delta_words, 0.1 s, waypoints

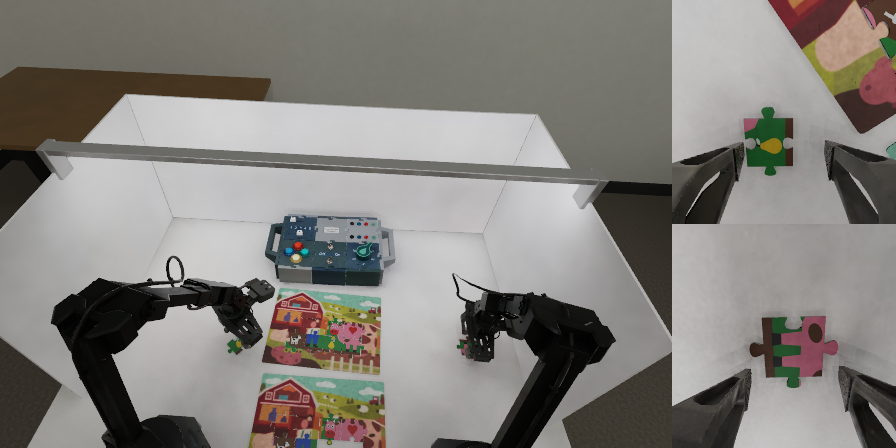R 369 908 405, 0 100 0, -9 0 -100, 60. L -227 892 412, 1 100 -1, 73 -1 -68, 60. Camera 935, 1 74 68, 100 -2 0

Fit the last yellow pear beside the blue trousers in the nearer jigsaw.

R left 1 tipaway 0 open 1 L left 9 down 15 away 9 tipaway 0 open 1
